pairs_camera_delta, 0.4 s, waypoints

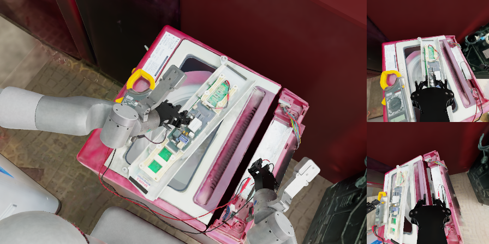R 211 118 1058, 12 -46 88, 73 64 23, 20. L -9 -29 1073, 51 -16 84, 73 59 -34, 17. Camera 1134, -1 -31 -95

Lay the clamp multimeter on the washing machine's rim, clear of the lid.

R: position x=-127 y=-52 z=+28 rotation rx=+6.4 ry=-12.8 rz=+4.5 grip=+2 | L: position x=-129 y=-89 z=+40 rotation rx=+0.7 ry=-10.6 rz=-9.6 grip=+1
